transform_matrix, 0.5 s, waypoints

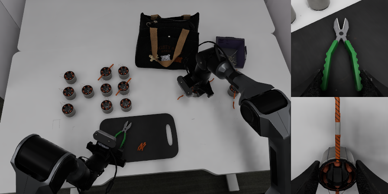R 438 -165 29, 1 1 -100, 91 42 1, 46. L 241 159 19, 59 -36 -72, -53 -85 0, 49. Camera -3 56 897, 44 -2 -90, -7 -100 -1
right matrix: -0.418 0.908 0.010 0.438 0.908 0.418 0.005 -0.165 0.001 0.011 -1.000 0.029; gripper: 0.046
left matrix: 0.615 -0.528 0.586 0.241 -0.382 -0.849 -0.364 0.159 0.690 0.000 -0.724 0.019; gripper: 0.049

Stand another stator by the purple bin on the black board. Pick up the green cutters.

right matrix: -0.437 0.899 0.007 0.429 0.899 0.437 0.004 -0.155 0.001 0.008 -1.000 0.050; gripper: 0.001
left matrix: 0.627 -0.538 0.563 0.233 -0.391 -0.843 -0.370 0.159 0.673 0.012 -0.739 0.044; gripper: 0.046
